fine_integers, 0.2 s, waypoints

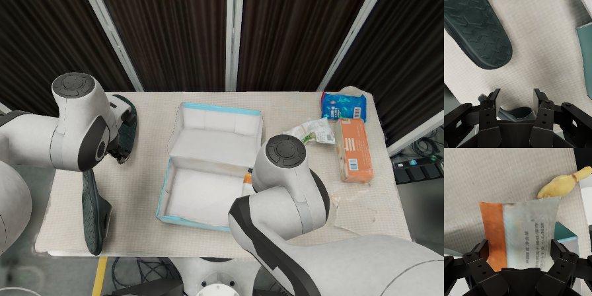R 375 -95 149, 0 0 -100, -97 23 0, 80. L 437 341 185, -4 16 -99, -39 -91 -13, 44. Camera 189 -9 903, 39 5 -92, 11 -99 -1
37545,-9494,14879,-19538,24577,-21,8006,43719,34102,18514,-29341,5846,1099,4389

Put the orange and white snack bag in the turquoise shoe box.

37762,-3439,14881,-20915,23491,18,8000,43719,34105,18505,-29338,5850,1100,4398
